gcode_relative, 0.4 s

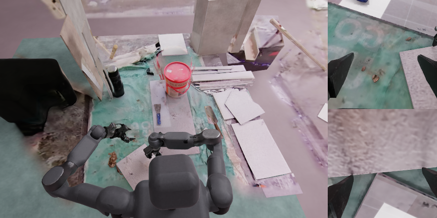R 381 66 14, -2 2 -100, 81 59 0, 88. L 512 229 156, 28 -65 -71, -92 -39 0, 83. Camera -102 40 1422, 55 -4 -84, -6 -100 1

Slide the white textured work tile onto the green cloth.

T1 G91 G1 X-0.1 Y1.1 Z-8.1 A-0.7 B-0.8 C-0.8 S88.2
T2 G91 G1 X0.0 Y0.0 Z0.0 A0.0 B0.0 C0.0 S84.4
